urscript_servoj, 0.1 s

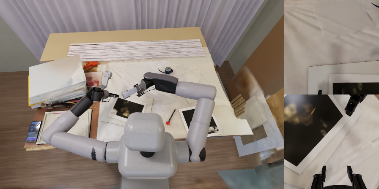R joints 112 18 -107 -93 37 37 47, 456 72 118, 32 30 -90, 81 42 42, 47. L joints -64 73 61 -116 -129 55 45, 448 240 78, 45 -24 -86, -28 -95 12, 47. Camera -149 19 1083, 52 1 -86, 1 -100 -1
servoj([1.9545, 0.3215, -1.8708, -1.6314, 0.6481, 0.6390, 0.8166]) # right
rq_move(86) # right
servoj([-1.1140, 1.2816, 1.0640, -2.0231, -2.2562, 0.9531, 0.7797]) # left
rq_move(85) # left

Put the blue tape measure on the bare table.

servoj([1.8237, 0.4347, -1.7979, -1.3907, 0.8508, 0.6660, 0.6972]) # right
